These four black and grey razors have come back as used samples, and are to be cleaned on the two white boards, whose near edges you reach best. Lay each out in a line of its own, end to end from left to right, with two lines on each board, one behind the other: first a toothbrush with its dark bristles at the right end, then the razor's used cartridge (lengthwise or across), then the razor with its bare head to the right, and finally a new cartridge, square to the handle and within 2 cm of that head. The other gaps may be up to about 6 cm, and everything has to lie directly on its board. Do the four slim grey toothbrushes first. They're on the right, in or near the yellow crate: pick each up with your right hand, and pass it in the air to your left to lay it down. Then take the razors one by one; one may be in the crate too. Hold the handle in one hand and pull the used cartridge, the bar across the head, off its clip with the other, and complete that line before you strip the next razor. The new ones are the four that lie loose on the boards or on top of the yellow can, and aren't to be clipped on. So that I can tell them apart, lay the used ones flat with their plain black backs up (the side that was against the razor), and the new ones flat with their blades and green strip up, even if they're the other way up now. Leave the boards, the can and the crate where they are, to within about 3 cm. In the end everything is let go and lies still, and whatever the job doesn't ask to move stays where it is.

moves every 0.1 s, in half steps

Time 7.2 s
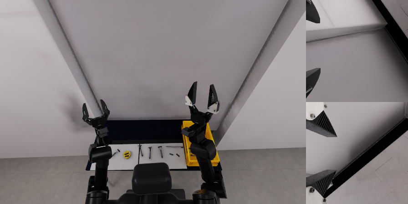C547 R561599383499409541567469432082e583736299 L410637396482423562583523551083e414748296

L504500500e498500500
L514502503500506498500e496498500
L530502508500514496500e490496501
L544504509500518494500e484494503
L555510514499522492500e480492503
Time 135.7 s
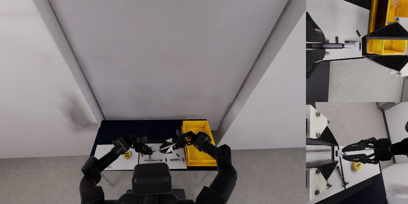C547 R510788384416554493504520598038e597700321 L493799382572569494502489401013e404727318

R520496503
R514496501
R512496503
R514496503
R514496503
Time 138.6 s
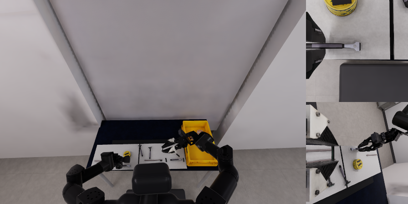C547 R514787384416554493504520598038e599699320 L420841368513599510501510400013e384721304

L498526500494500502490
L494514500496500502514
L496506498500500500511
L498500498500500500508
hold
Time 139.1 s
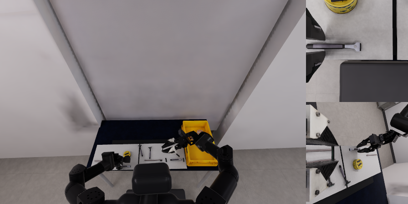C547 R514787384416554493504520598038e599699320 L419844369513599508501508400022e386723305

hold
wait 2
L494460496
L490422493
L496442504
L510480507
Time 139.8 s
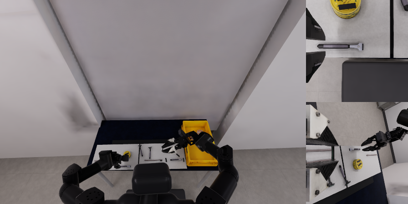C547 R514787384416554493504520598038e599699320 L417834368512599508501508400022e381717303

L506498498
hold
hold
hold
hold
R484472505503496508490e496500504
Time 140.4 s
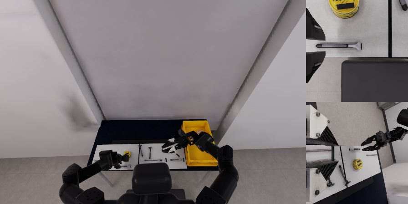C547 R514786384416553493504519598038e598699320 L418834368512599508501508400022e381717303

R451408515512488527490e485506509
R432362522522480539490e475510514
R447386515520482533490e477512515
R476458502509494515490e488508507
R492500496
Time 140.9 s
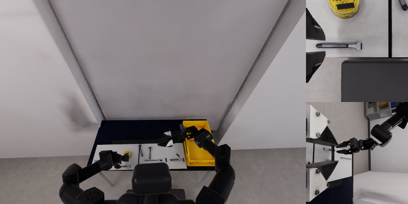C547 R504763388407535489490506599038e595701322 L418834368512599508501508400022e381717303

R498506494
hold
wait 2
L515492519508506499500e500500500
L558462570531522492500e500496504
L623416622557544484500e501492510
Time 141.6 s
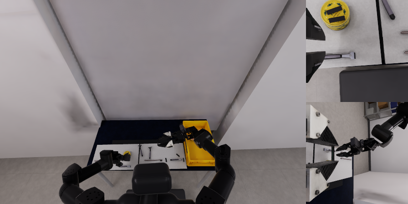C547 R504764387407535489490506599038e595701322 L426829377517596521490523403022e381717303

L686362640576562475500e503488516
L735314615584574465500e503486518
L759280560585578461500e505486518
L745274495577578461500e503486518
L708298443564572464500e503486516
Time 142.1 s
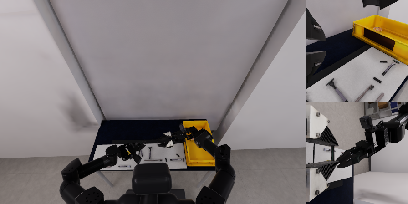C547 R504764387407535489490506599038e595701322 L484778394570552550461586466022e382713307

L649346425548558471500e503488512
L586410439527536484500e501494508
L532464474510514495500e502498502
L506490494
hold
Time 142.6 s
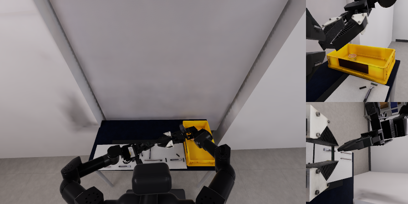C547 R504764387407535489490506599038e595701322 L500762384584536541466593490022e382712308

hold
hold
L512504505500500504511
L519508509499500508511
L523506511499502508508
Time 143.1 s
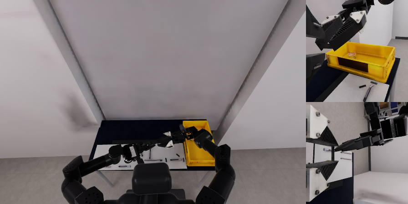C547 R504764387407535489490506599038e595701322 L503763385583538540462592490030e384713310

L515506511500500506500
L512506507500500504500
L510506505
L510506507
L512508507
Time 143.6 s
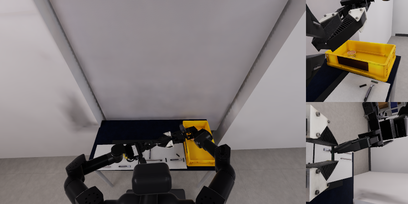C547 R504764387407535489490506599038e595701322 L506764387582540540460591490032e386713313

L512508507
L506504504500500502468
L500502504500500502468
L500500502502500502477
L500500502502500500490
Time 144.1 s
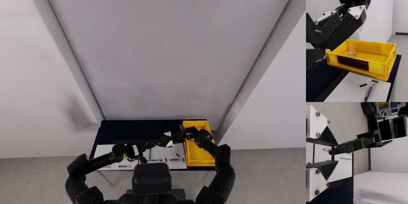C547 R504764387407535489490506599038e595701322 L507765387582541540459591490010e387714314

L500500502500500500490
L500500500500500500490
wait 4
R500500500500498500517
R500500500500498500517
R498500502500500500515
R498500502500500500508
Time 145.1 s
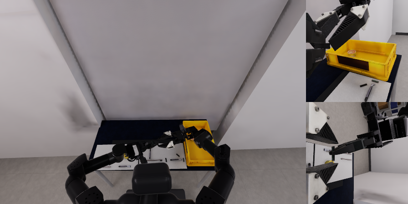C547 R504764387407535488490506599050e595701322 L507765387582541540459591490011e387714314

hold
hold
hold
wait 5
L476518496494492506490
L452536493487484511490
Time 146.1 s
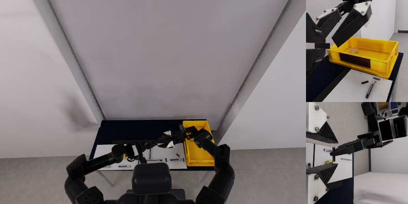C547 R504764387407535488490506599053e594701322 L503767388579545542457589486011e386714312

L447542487485482511490
L451540483485482511490
L447544483485482511490
L449542485485484511490
L447544485485482511490
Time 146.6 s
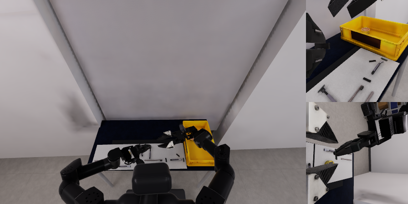C547 R504764387407535488490506599053e594701322 L488778385565558548452581467011e380713306

L447542485485480511490
L449542483485482511490
L451542483485484511490
L447544485485482513490
L447542485485482511490
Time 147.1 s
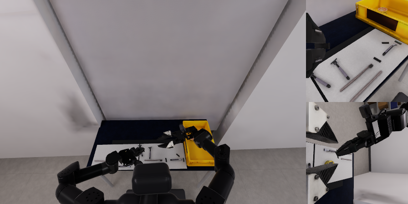C547 R504764387407535488490506599053e594701322 L474788383550571550451570449011e378713302

L449542483485482511490
L445546484485482513490
L449542483485484511490
L447542485485482511490
L445544486485480511490
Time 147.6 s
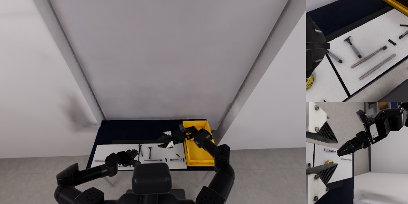C547 R504764387407535488490506599053e594701322 L459798380533582547454558433011e377713300

L447544485485482511490
L445544484485482513490
L445546484485482513490
L449544485485482511490
L445544486485480511490
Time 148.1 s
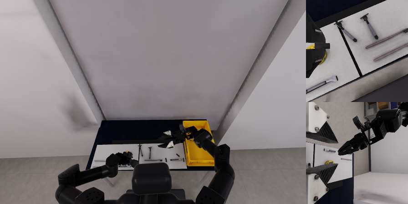C547 R504764387407535488490506599053e594701322 L445809377516590541461544419011e378715300

L443544486485480513490
L445544484485482513490
L447544485485482511490
L443546486485482511490
L445544486485482513490
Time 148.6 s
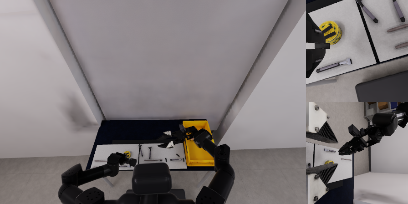C547 R504764387407535488490506599053e594701322 L430819374500595530471529409011e380717302

L443544484485480513490
L443544484485480513490
L443542486485482513490
L445544486485482511490
L441544486485480513490
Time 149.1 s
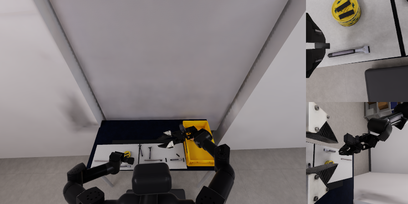C547 R504764387407535488490506599053e594701322 L415830371485598516485514402011e385721305

L441542486485480513490
L445542486485482513490
L441544486485482513490
L445542486487482511490
L462540492492488507490
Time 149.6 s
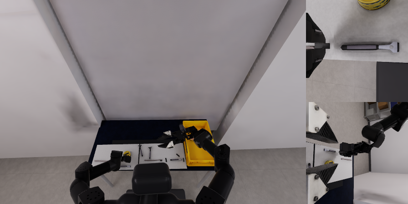C547 R504764387407535488490506599053e594701322 L402840369474597502500501400011e392725309

L483542491496494504490
L494526494498498502514
L498510494498498502510
L500502498500500500507
hold
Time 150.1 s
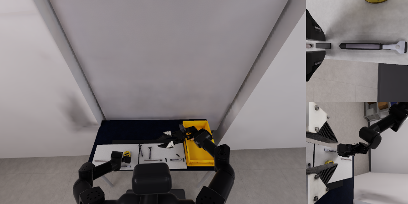C547 R504764387407535488490506599053e594701322 L400844368472596500502500400019e395727310

hold
L504502498
L504502498
L514464499
L524424500
L518444507
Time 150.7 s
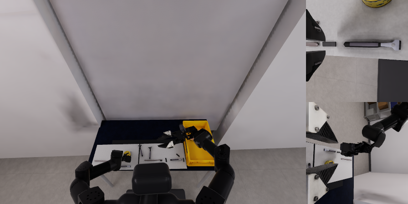C547 R504764387407535488490506599053e594701322 L403836368473596499502500400019e392725309

L510482505
hold
hold
hold
hold
hold
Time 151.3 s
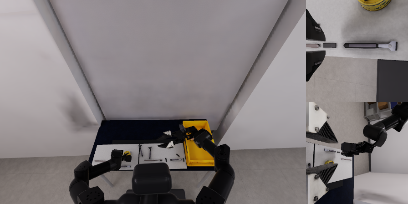C547 R504764387407535488490506599053e594701322 L403835368473596500501500400019e391724310

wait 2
L502500504e502500502
L507500514504496496500e504502504
L516500531510490493500e508502504
L523496548515484489500e510504507
L529496556519480485500e514506507
L530492566523474483500e514506507
